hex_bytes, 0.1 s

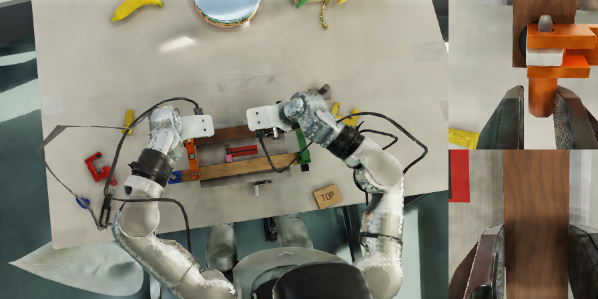R 99 751 173, -42 91 -6, -15 -1 99, 30. L -110 727 139, -1 100 0, 19 1 -98, 13. Camera 833, 0 99 16, 100 0 0

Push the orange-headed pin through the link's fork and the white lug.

800800800800800800FFF7F07FF7FB800800800FFF
